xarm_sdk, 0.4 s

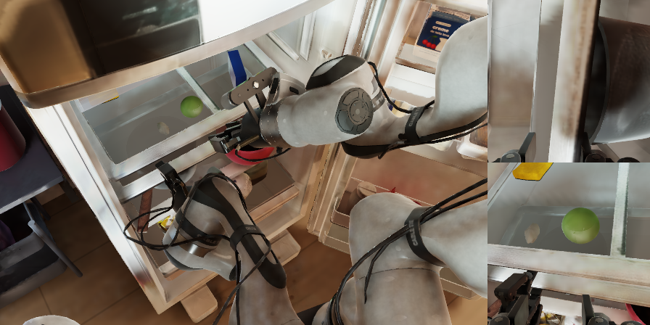R 428 -139 59, 58 43 -69, 45 -88 -17, 51. L 496 -3 -121, 93 25 -27, -23 -16 -96, 42. Camera -104 8 808, 51 -18 -84, -34 -94 0
right.set_servo_cartesian([427.7, -139.0, 59.2, -166.5, -44.5, 17.4])
right.set_gripper_position(486)
left.set_servo_cartesian([496.2, -3.1, -120.8, -105.5, -5.1, -73.8])
left.set_gripper_position(401)

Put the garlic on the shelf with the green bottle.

right.set_servo_cartesian([427.6, -138.7, 59.1, -166.5, -44.4, 17.4])
right.set_gripper_position(479)
left.set_servo_cartesian([476.2, -12.5, -120.4, -105.5, -4.6, -75.6])
left.set_gripper_position(530)
